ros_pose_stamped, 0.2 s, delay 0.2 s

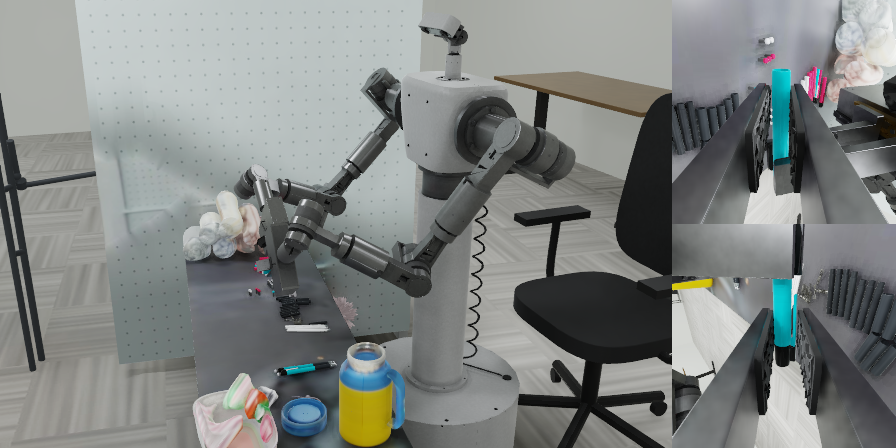R 485 22 118, -2 79 -62, 0 -62 -79, 12. L 526 33 118, -1 -82 -58, 0 -58 82, 10. Camera 943 1677 866, -32 -88 -34, -94 34 0
right_pose: {position: {x: 0.4853, y: 0.0218, z: 0.1178}, orientation: {x: -0.899, y: -0.004, z: 0.007, w: 0.437}}
right_gripper: {position: 0.0122}
left_pose: {position: {x: 0.5257, y: 0.0333, z: 0.1177}, orientation: {x: 0.888, y: -0.004, z: -0.002, w: 0.460}}
left_gripper: {position: 0.0095}

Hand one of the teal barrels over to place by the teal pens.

right_gripper: {position: 0.0272}
left_gripper: {position: 0.0000}
